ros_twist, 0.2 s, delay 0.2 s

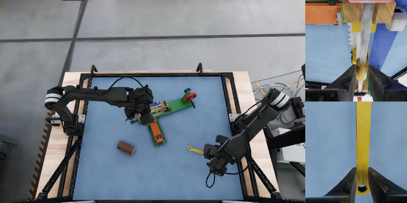R -167 -304 58, 1 0 -100, 94 -33 1, 13. L 66 36 158, 19 -47 -86, 94 34 2, 13. Camera -301 10 1031, 42 1 -91, 0 -100 -1

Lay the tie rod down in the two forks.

right_twist: {linear: {x: 0.000, y: 0.000, z: 0.000}, angular: {x: 0.00, y: 0.00, z: 0.00}}
right_gripper: {position: 0.000}
left_twist: {linear: {x: 0.000, y: 0.000, z: -0.013}, angular: {x: 0.00, y: 0.00, z: 0.00}}
left_gripper: {position: 0.000}
